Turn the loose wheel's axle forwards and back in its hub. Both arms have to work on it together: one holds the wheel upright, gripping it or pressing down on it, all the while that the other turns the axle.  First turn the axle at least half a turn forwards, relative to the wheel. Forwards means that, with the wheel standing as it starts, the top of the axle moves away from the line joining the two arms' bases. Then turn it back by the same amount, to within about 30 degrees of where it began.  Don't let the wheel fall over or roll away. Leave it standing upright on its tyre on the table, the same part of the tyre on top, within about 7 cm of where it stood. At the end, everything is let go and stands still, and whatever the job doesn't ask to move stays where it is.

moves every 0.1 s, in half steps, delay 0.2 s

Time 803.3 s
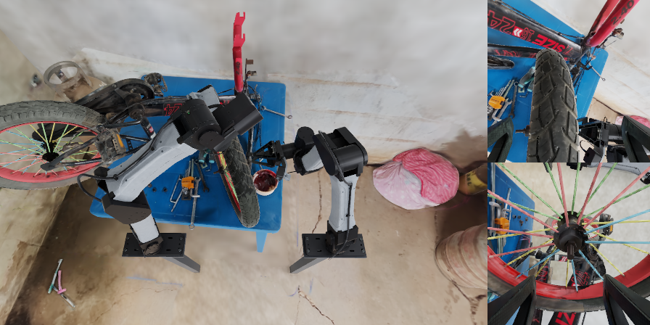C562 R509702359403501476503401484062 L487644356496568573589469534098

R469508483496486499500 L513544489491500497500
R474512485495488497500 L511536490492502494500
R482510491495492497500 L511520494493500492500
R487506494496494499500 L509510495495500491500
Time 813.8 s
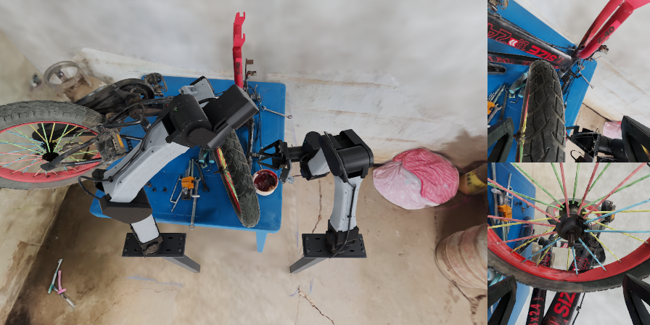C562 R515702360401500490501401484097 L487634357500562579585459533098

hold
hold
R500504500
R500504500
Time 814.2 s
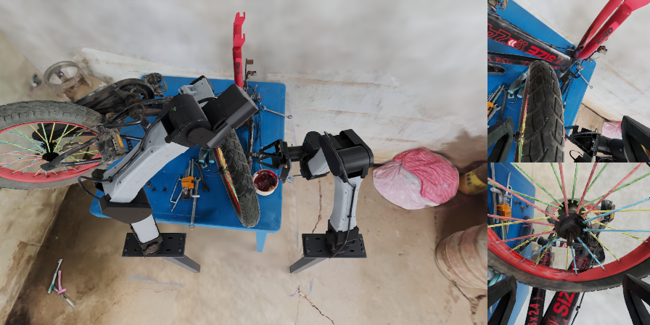C562 R515702361400500490501401484097 L487634357500562579585458533098

R500504500
R500504500
R500504500
R500504500
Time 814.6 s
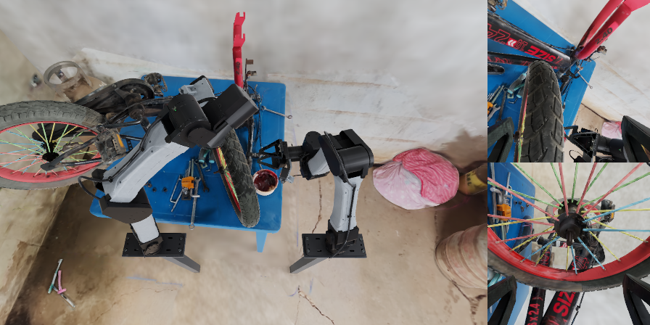C562 R515702361400500490501401484097 L487634357500562579585458532098

R500504500
R499504498
hold
hold
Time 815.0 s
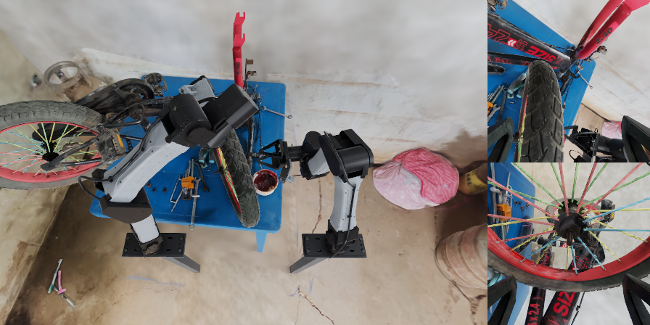C562 R515702361400500490501401484097 L487634357500562579585458533098

hold
hold
hold
hold
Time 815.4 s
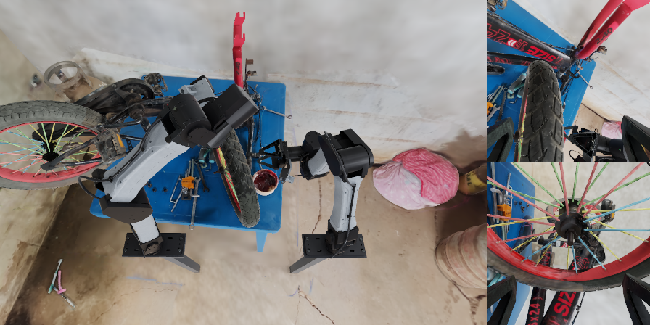C562 R515702361400500490501401484097 L487634357500562579585458533098

done
